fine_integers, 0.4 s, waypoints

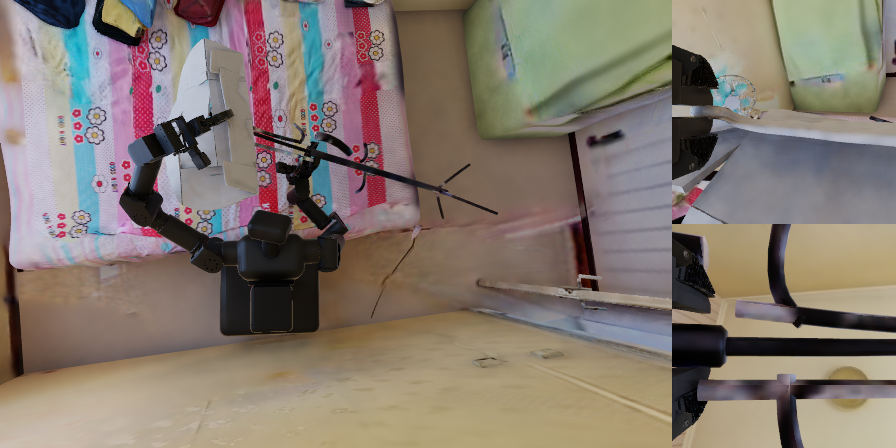R 447 -202 400, 33 -32 89, -94 -7 33, 45. L 474 151 739, 51 -65 -56, -8 61 -79, 9. Camera -25 8 2223, 8 -15 -98, -2 -99 15
44737,-20236,40028,5270,96,15510,4536,47391,15131,73918,-4233,24028,-11432,924

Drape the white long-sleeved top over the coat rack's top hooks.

44671,-20154,40188,5220,73,15532,0,47628,14079,71394,-4040,24593,-10259,0
